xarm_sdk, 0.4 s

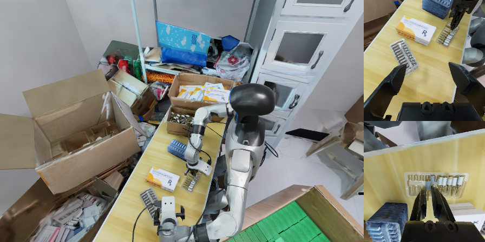R 166 66 35, -15 2 -99, 19 98 0, 9. L 214 285 115, 24 -68 -69, -94 -35 2, 82. Camera 92 515 920, 21 -65 -74, -95 -31 0
right.set_servo_cartesian([165.7, 65.9, 34.7, -179.7, -8.6, 169.0])
right.set_gripper_position(92)
left.set_servo_cartesian([214.0, 285.3, 114.6, 178.3, -46.2, -68.1])
left.set_gripper_position(845)

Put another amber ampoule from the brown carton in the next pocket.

right.set_servo_cartesian([165.8, 66.0, 26.4, -179.8, -8.5, 169.3])
right.set_gripper_position(27)
left.set_servo_cartesian([213.9, 285.3, 114.4, 178.3, -46.2, -68.0])
left.set_gripper_position(850)
